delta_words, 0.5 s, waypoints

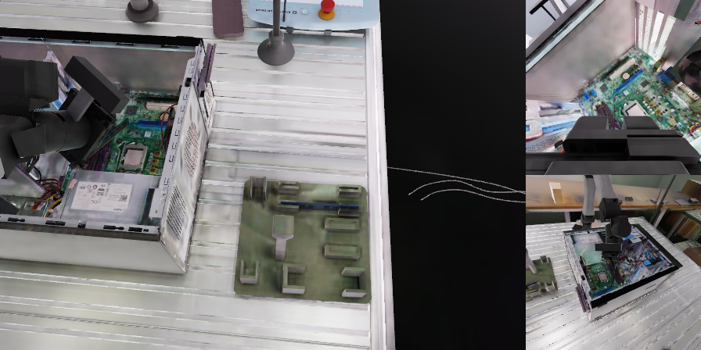R -304 602 370, 19 78 60, 73 29 -62, 2. Camera 676, -2 89 45, 100 2 0

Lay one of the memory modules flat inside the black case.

R left 7 up 5 away 7 tipaway 5 ccw 1 tipleft 1 close 2
